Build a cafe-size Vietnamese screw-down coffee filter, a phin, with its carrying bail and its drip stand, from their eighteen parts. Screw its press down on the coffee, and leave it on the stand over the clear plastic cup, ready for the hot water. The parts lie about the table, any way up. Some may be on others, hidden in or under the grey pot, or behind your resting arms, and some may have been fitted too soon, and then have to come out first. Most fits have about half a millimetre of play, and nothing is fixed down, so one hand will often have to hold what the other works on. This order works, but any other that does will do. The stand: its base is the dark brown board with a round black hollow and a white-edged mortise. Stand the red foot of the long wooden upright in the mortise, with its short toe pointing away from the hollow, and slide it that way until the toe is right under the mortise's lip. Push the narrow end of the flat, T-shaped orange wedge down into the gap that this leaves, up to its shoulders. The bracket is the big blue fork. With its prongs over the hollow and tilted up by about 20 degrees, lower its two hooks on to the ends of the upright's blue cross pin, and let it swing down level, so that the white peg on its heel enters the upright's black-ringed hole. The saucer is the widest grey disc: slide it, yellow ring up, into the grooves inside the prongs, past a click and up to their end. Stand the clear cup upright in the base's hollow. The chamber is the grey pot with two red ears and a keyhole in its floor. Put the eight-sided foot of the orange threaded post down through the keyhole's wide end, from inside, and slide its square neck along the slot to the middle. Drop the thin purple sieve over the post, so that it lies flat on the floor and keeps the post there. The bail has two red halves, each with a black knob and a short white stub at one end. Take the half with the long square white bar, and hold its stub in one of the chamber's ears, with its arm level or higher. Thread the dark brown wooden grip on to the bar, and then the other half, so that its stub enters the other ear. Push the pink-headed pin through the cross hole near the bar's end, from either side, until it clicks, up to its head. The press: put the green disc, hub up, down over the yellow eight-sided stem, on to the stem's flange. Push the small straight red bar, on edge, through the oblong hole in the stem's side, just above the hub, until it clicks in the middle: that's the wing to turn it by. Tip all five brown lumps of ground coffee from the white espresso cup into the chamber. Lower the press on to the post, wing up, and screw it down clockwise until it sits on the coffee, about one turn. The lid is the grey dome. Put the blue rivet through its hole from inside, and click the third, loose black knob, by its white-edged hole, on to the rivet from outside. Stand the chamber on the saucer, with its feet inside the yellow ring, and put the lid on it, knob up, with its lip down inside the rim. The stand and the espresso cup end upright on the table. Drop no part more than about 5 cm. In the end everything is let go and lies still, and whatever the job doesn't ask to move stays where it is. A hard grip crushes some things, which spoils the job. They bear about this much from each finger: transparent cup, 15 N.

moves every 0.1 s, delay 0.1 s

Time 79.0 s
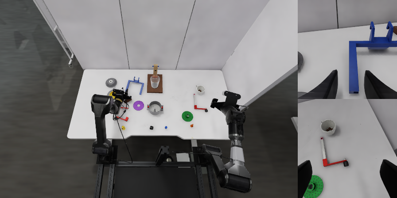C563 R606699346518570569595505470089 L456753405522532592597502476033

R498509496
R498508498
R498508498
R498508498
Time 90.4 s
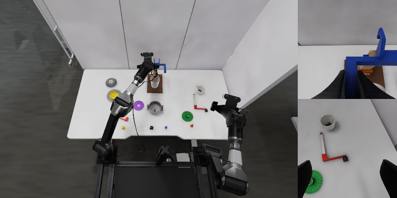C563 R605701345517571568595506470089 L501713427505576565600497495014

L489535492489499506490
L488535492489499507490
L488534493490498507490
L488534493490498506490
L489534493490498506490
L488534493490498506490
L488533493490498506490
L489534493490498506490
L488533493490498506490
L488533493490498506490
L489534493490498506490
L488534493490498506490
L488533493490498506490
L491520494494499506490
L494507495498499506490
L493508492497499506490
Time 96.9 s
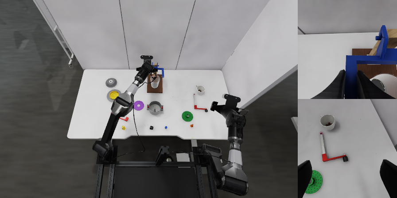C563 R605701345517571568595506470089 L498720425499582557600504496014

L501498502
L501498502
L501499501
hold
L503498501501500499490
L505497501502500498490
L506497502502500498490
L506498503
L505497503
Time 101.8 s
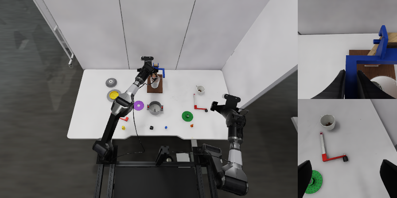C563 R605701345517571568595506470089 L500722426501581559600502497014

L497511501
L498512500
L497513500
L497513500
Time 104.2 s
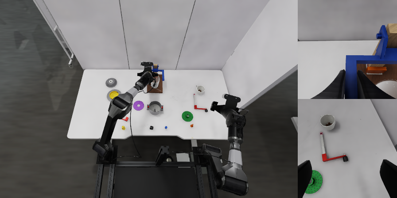C563 R605701345517571568595506470089 L500730427501567574600502498014

L499504502508500500490
L499503500505500500490
L499502500
hold
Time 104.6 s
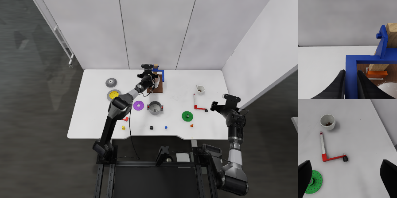C563 R605701345517571568595506470089 L500731427501562579600502497014

hold
hold
hold
hold
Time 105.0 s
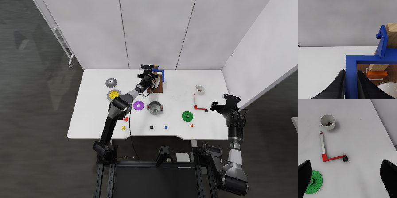C563 R605701345517571568595506470089 L500731427501562579600502498014

L500501500500500500514
L500501500500500500513
L500502500500500500511
L500502499
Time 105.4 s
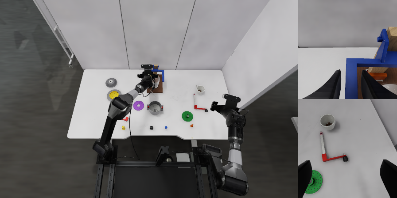C563 R605701345517571568595506470089 L499730428501561579600501498025

L500502499
L501502498
L501502498
L501502498
L500502499
L501502499
L501502499
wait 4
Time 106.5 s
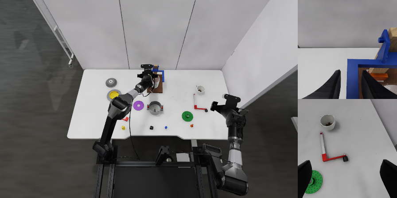C563 R605701345517571568595506470089 L500730427501561579600501498026

hold
L499493489500500500540
L499485479500500500540
L500477470500500500540
L500468467502499499532
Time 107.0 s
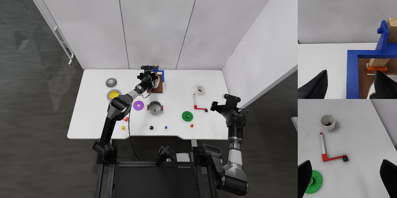C563 R605701345517571568595506470089 L500729422501563578600502497071

L481467463500493497519
L462469461498486494507
L437482470496476491500
L422493480494468487500
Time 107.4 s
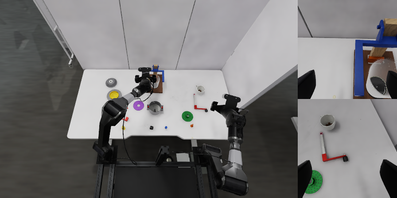C563 R605701345517571568595506470089 L492719410496564577600498507090

L415511486491464486500
L413523487489462487500
L420536482487462489500
L426544478486463491500
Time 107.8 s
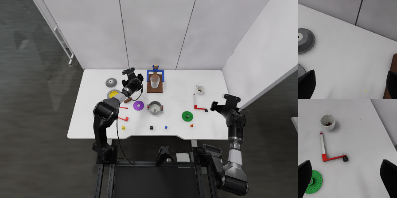C563 R605701345517571568595506470089 L464725406476574563588490546090

L434549473486465493500
L438554470485466495500
L448550471486471496500
L456543473488474497500
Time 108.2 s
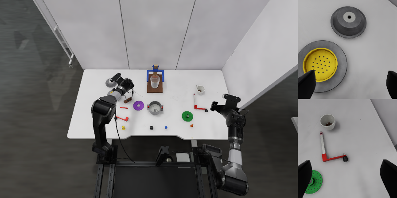C563 R605701345517571568595506470089 L444741398461584538565495576090

L468533483492483498500
L477526491496489499500
L486516497498494500500
L493509499500497500500
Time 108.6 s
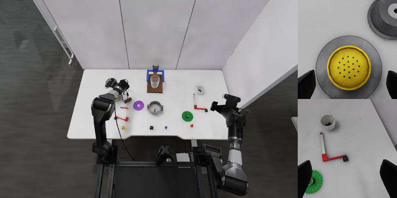C563 R605701345517571568595506470089 L436750394457587525553501585090

L497503501
L498501502
L497501502
L497501502
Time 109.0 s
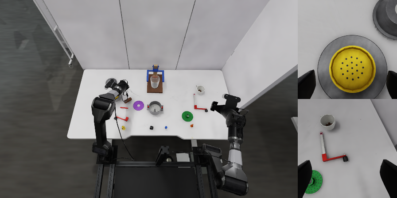C563 R605701345517571568595506470089 L436751394457587525553501585090

L497501502
L498501501
hold
hold
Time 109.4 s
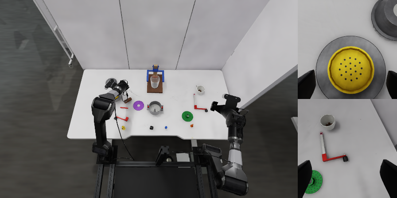C563 R605701345517571568595506470089 L436751394457587526553500585090

hold
L495508503
L491515506
L489519507
L490519507
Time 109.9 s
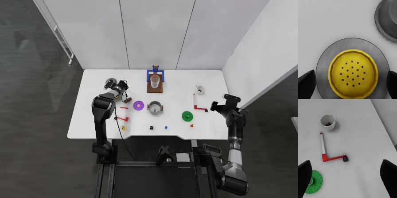C563 R605701345517571568595506470089 L433755395457587525552501585090

L494512505
L497505502
hold
hold
